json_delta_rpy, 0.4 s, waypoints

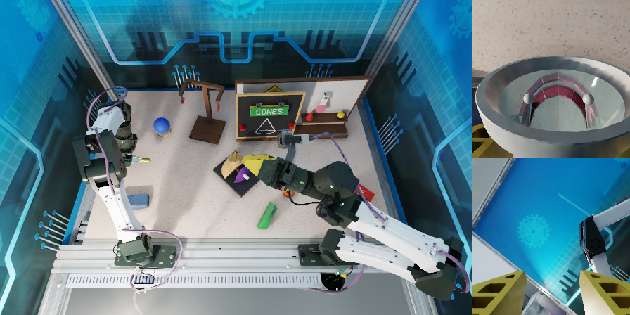R 125 -29 444, 22 93 31, 60 12 -79, 42. L 353 422 68, -20 20 -96, 98 6 -20, 60. Camera -158 -4 961, 50 0 -87, -1 -100 -1

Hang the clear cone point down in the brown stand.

{"right": {"position": {"x": 55.7, "y": 30.8, "z": -87.5}, "rotation": {"roll": -17.8, "pitch": -27.4, "yaw": -13.0}, "grip": 0.43}, "left": {"position": {"x": -13.7, "y": -135.9, "z": 73.2}, "rotation": {"roll": -16.9, "pitch": -17.6, "yaw": -14.0}, "grip": 0.58}}
